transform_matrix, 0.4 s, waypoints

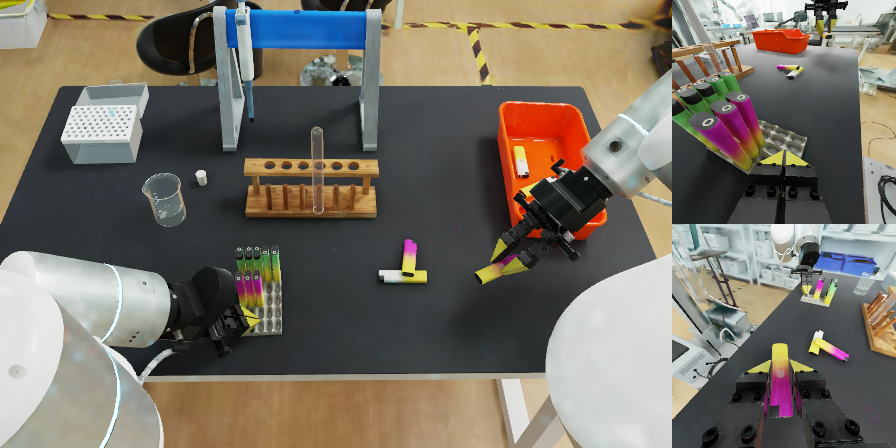R 605 -256 96, -34 67 -66, 90 44 -2, 21. L 550 138 20, 31 -64 -71, -90 -43 -1, 0. Camera 66 24 859, 63 -2 -78, -2 -100 1
right matrix: -0.273 0.899 -0.341 0.605 0.598 0.437 0.672 -0.256 0.754 -0.020 -0.657 0.096; gripper: 0.021
left matrix: 0.293 -0.905 0.309 0.550 -0.642 -0.425 -0.638 0.138 0.709 -0.011 -0.705 0.020; gripper: 0.000

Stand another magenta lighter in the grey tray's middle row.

right matrix: -0.318 0.880 -0.352 0.601 0.566 0.474 0.675 -0.249 0.761 0.015 -0.649 0.096; gripper: 0.009
